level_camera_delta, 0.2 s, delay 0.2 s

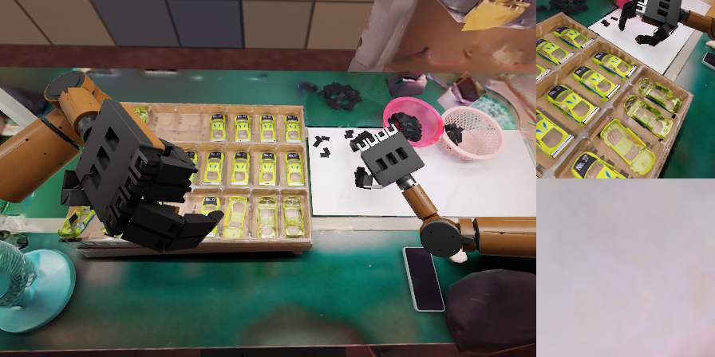R 337 754 413, 6 97 25, -15 26 -95, 63, tips -96 -75 148, -114 -138 155, -89 -155 152, -37 -90 43, -19 -109 34. L -126 419 122, 49 87 2, 85 -47 -24, 67, tips -95 70 152, -115 140 154, -91 159 152, -37 90 43, -19 109 34. Camera 776, 2 91 41, 100 -3 0

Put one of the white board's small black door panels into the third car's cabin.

R499500476500504500499t500500500i500500500m500500500r500500500l500500500 L500500500500500500499t501500500i499501500m500500500r500500500l500500500
